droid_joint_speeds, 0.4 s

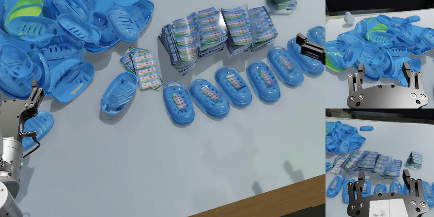R joints -5 14 31 -124 4 49 45, 466 -326 242, 92 26 -29, 27 -96 -1, 70. L joints -1 9 1 -102 -7 27 -9, 571 226 136, 96 -14 -24, -15 -99 1, 70. Camera 119 64 816, 44 -13 -89, -28 -96 0

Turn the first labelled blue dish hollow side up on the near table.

[0.09, -0.28, -0.01, 0.02, 0.11, 0.29, -0.08, 0.08, 0.00, 0.00, 0.00, 0.00, 0.00, 0.00, 0.00, 0.00]
